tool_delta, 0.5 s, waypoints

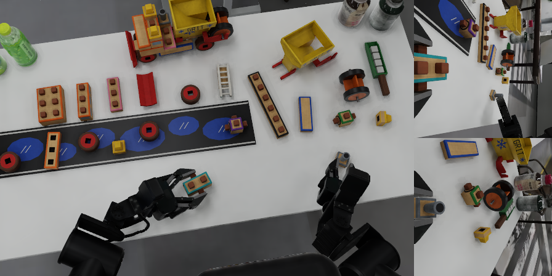R 330 1063 268, 32 50 80, 93 1 -38, 27. L -25 1059 225, 83 34 43, 46 0 -89, 54. Camera 1113, 0 95 31, 100 0 0

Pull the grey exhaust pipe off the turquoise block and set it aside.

R565510493488481517506 L467511520491502503459
